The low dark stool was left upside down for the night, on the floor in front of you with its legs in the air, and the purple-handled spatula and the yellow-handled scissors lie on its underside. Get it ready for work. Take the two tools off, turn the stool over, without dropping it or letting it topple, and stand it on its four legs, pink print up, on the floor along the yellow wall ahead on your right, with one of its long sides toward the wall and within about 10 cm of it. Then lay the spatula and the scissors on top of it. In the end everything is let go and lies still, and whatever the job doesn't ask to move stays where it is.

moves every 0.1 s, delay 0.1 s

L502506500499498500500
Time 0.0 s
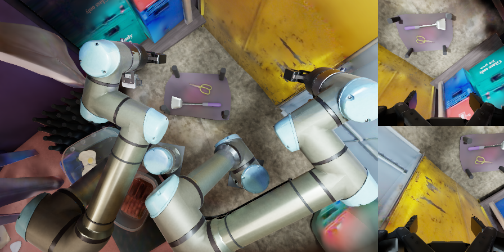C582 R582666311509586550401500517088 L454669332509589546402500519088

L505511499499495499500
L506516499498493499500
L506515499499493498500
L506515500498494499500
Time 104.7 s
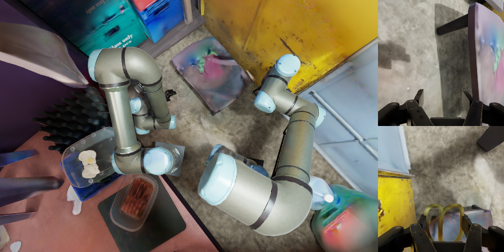C582 R570749320500600500414500449060 L451807332550578537567438541067

R494506508 L491500497498501504500
R494505509500499499490 L491500497498501504500
R494506509 L489500497498501504500
R491508512 L486500495498501505500
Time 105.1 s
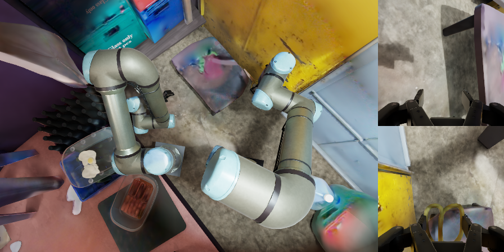C582 R568751322500600500415500448060 L448807331547581534570442542067

R491509512500499500490 L486501495497501505500
R491509512 L487501495497501505500
R492508512 L486500495497502505500
R491508512500499500490 L486500495497502505500
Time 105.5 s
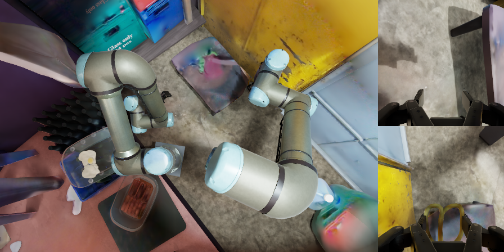C582 R565755327500600500415500447060 L443807329542586530574449543067

R494505509 L490500497498501503500
R494506508 L491500497498500503495
R494506509 L490500497498501504495
R491509512500499500490 L486500495497501505500
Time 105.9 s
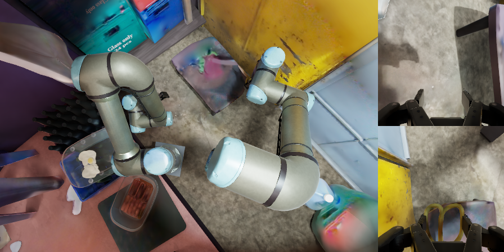C582 R562757330500600500416500446060 L439808327538588527577453544064

R491508512 L486500495497501505500
R491508512 L486501495497501505500
R491508512500499500490 L486501495497502506500
R491508512 L486501495498502505500
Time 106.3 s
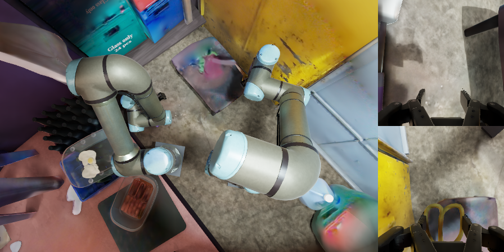C582 R559759334500600500416500445060 L435808325534591523580459544062

R494506509 L490499497499501503500
R494506509 L491500497498500503500
R494507510500499500490 L489500496497501504500
R491508512 L486501495497501505500
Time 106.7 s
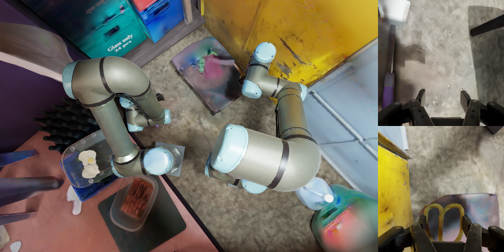C582 R557762337500600500417500445060 L431808324530593520582464544062

R491508512500498500490 L486500496498502505500
R491508512 L487500496498501505500
R491509512 L486500496497501506500
R491509512 L486500495497501505500
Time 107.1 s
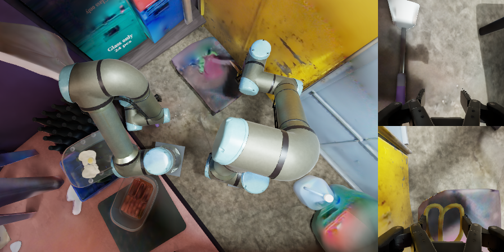C582 R554765341500600500418500443060 L426809322524596516585471544062

R494506508 L490500497498501504500
R494506508500499500490 L491500497498501503500
R493506509 L489500497498501504500
R491508512 L486500496497501505500
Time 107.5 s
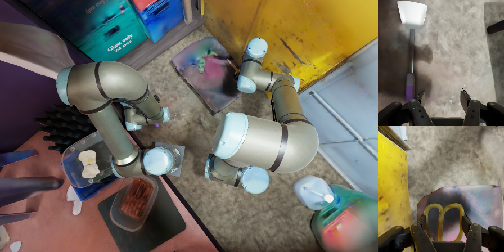C582 R551767344500600500418500443060 L422809320519597513587477544062

R491508512501499500490 L486500496497501505500
R491509512 L486500496497501505500
R491509512500498500490 L486500496497502505500
R491509512 L486500496497502505500
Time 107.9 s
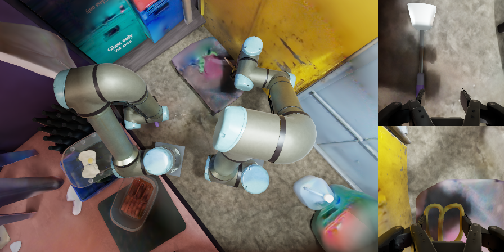C582 R548771349500600500419500441060 L417809318512599508589485544062

R494506508 L491500498498501504500
R494506507 L492504498499500503500
R493506509 L492507497499500503500
R491508512500499500490 L489511495498501504500
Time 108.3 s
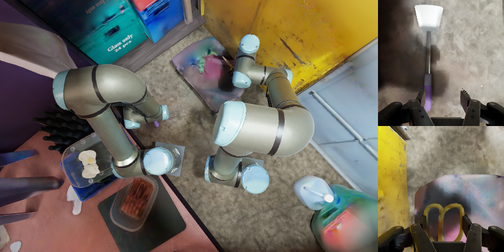C582 R545773352500600500419500441060 L413810317508600505590491543062

R491509512 L489510496498501504500
R491509512 L489511497497501504500
R491509512500499500490 L489510497497501504500
R492508511 L490510496497501504500
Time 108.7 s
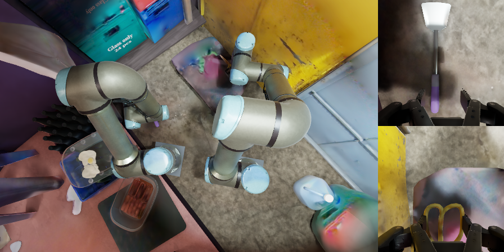C582 R542776356500600500420500440060 L409814315503600502591496542062

R494506508 L492507497499501503500
R494505507 L496508499
R494505507501499500490 L498510500
R494506508 L500511500
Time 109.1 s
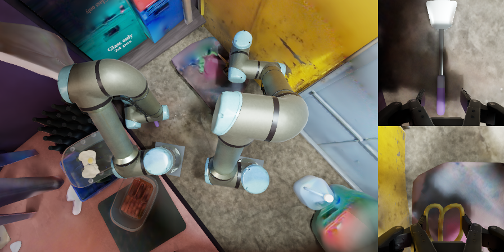C582 R540778359500600500420500439060 L407816314500600501591500541062

R495505507 L500510501
R495505507 L500509501
R495504506 L499508501
R496504505500499500490 L499507500
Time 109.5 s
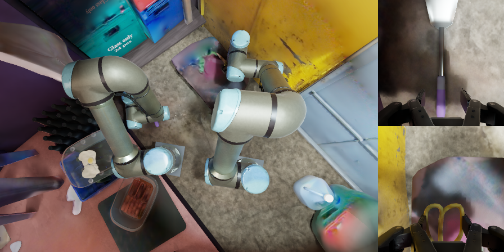C582 R538780361500600500421500439060 L407820314500600501591500541062

R496503505 L499506500
R497503504 L500506500
R497503504 L500506501
R497503503 L500505501
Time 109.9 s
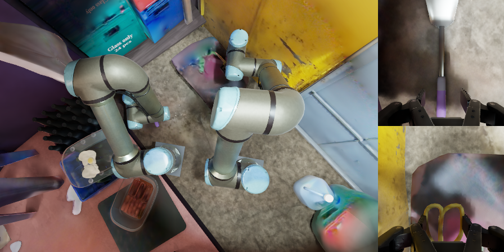C582 R537781363500600500422500438060 L407823314500600501591500541062

R497503504 L499505501
R497502503 L499504500
R498502503 L499504500
R498502503 L500503500
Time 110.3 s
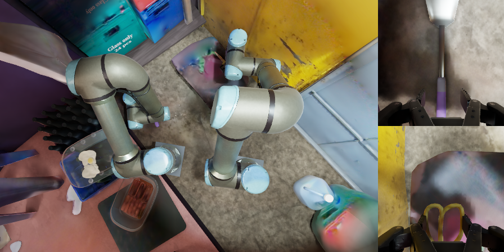C582 R536782364500600500422500438060 L407824314500600501591500541062

R499502503 L500503501
R498502502 L500503501
R498501502 L500503501
R498502502 L499503500
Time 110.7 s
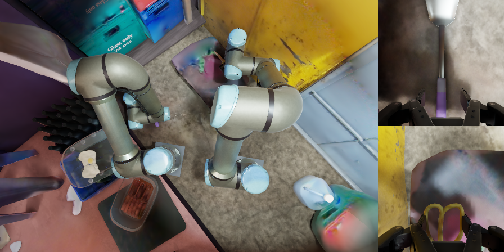C582 R536782365500600500422500438060 L407825314500600501591500541062

R498501503500499500490 L499503500
R498502502 L499503500
R498502503 L500503501
R498503501 L500503501
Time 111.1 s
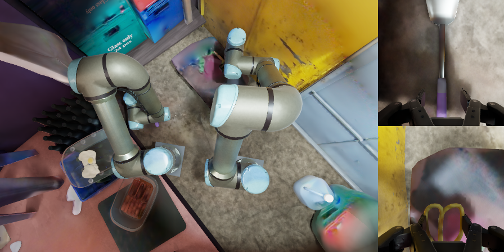C582 R535782365500600500422500437060 L407826314500600501591500541062

R498502502 L500503501
R499501501
hold
hold
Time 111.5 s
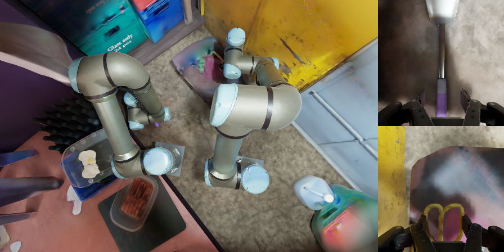C582 R535783366500600500422500437060 L407827314500600501591500541062

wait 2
R498506499 L500505500
R497512498 L500510500
R496516497 L500514499
R497516497 L500513500
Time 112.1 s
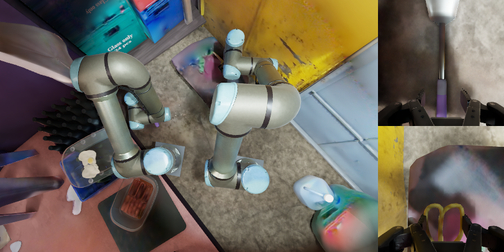C582 R534786366500600500422500437060 L407829314500600501591500541062

R498511498 L500509500
R498511498 L501509500
R497512498 L501511499
R496517497 L501514499
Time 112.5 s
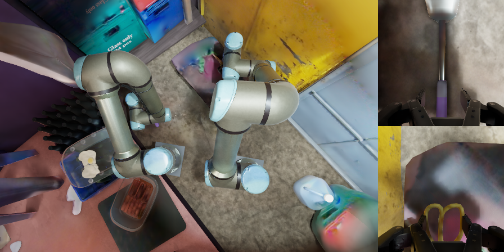C582 R533789365500600500422500437060 L407832314500600501591500541062

R496517497 L500514500499500500500
R497516497 L500513500
R497516497 L500514500
R497515497 L501513499
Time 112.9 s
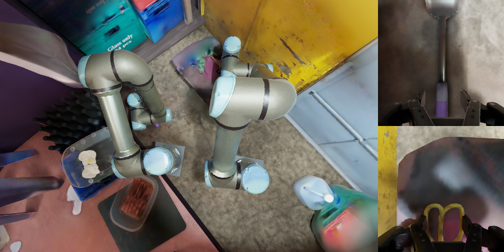C582 R532795364500600500422500437060 L407837314500600500591500541062

R498516498 L501514500
R499516499 L500515499
R500516500 L500516500
R500514500 L500514500
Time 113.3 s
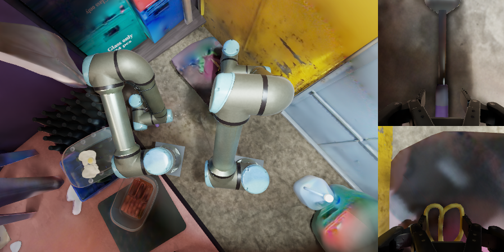C582 R531801363500600500422500437060 L407842314500600500591500541062

R500512501 L500513500
R500507501500500500514 L500508500500500500476
R500503501500500500508 L500504500500500500476
R500500501500500500508 L500500500500500500478
